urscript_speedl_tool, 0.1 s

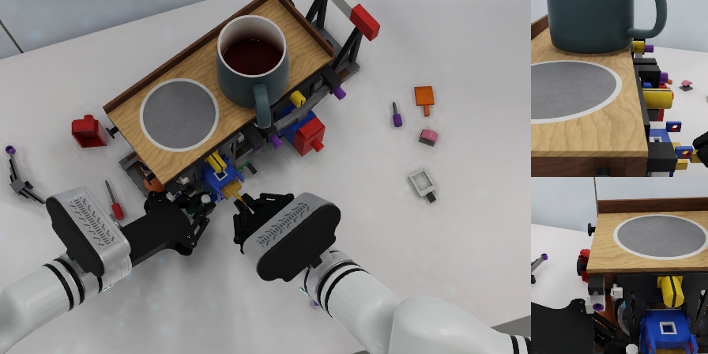R -26 839 225, -50 62 60, 77 0 64, 5. L -80 862 231, 68 47 56, 63 0 -77, 11. Camera 922, 0 96 30, 100 0 0

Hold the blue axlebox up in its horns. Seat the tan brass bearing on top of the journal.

speedl(in_tool([0.012, -0.001, 0.022, -0.03, 0.01, 0.00]), a=5) # right
rq_move(255) # right
speedl(in_tool([0.000, 0.000, 0.000, 0.00, 0.00, 0.00]), a=5) # left
rq_move(255) # left
